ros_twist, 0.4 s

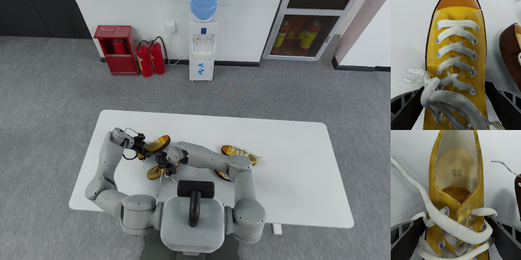R 335 205 55, -4 44 -90, 76 60 26, 77. L 455 293 56, 15 -60 -79, -79 -55 27, 77. Camera -144 -1 1321, 52 2 -86, 6 -100 2

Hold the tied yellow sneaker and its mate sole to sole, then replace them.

right_twist: {linear: {x: 0.006, y: -0.010, z: 0.047}, angular: {x: 0.48, y: -0.28, z: 0.27}}
right_gripper: {position: 0.036}
left_twist: {linear: {x: -0.027, y: -0.008, z: 0.051}, angular: {x: -0.47, y: 0.28, z: 0.29}}
left_gripper: {position: 0.036}
